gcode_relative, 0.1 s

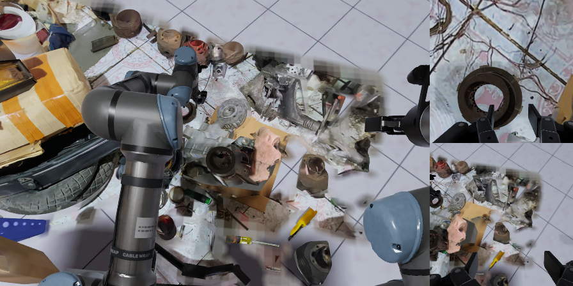R 373 -362 666, 44 -2 -90, 1 -100 3, 87. L 762 130 60, 0 0 -100, 1 -100 0, 49. Camera 11 -25 1280, 43 3 -90, 8 -100 1

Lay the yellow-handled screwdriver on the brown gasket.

T2 G91 G1 X-4.6 Y-10.8 Z16.4 A0.2 B-1.1 C-0.8 S48.3
